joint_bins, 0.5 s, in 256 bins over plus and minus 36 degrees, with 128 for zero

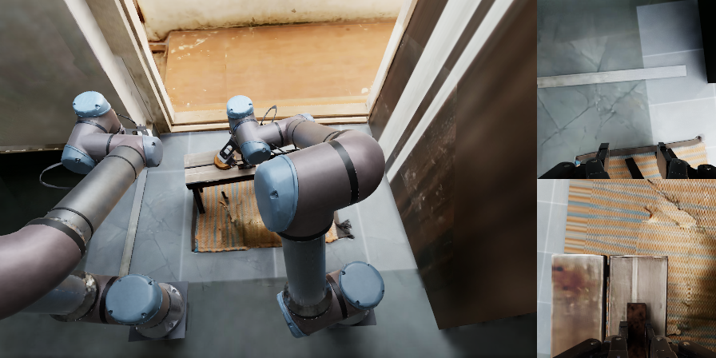R joints 107 -70 112 -132 -91 -79, 475 2 46, 0 0 -100, -99 -12 0, 18. L joints 83 -95 124 -119 -89 91, 419 362 142, 0 0 -100, 99 -14 0, 52. Camera -153 -41 1055, 49 -3 -87, -6 -100 0

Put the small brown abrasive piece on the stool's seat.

128 127 128 130 128 128 11 128 128 128 128 128 128 151
